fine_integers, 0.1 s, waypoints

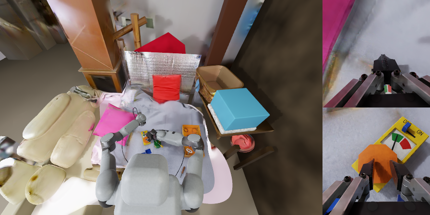R 547 118 64, 25 51 -82, 90 -43 0, 29. L 694 193 106, 32 11 -94, 33 -94 0, 0. Camera -60 -49 1330, 65 2 -76, 5 -100 2
54655,11815,6404,-23083,-14518,-7225,2860,69426,19321,10554,-29936,-5124,-5245,0

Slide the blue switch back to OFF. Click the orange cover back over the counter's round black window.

54387,11738,9269,-23018,-14572,-7171,2801,69401,19338,10500,-29928,-5128,-5266,0
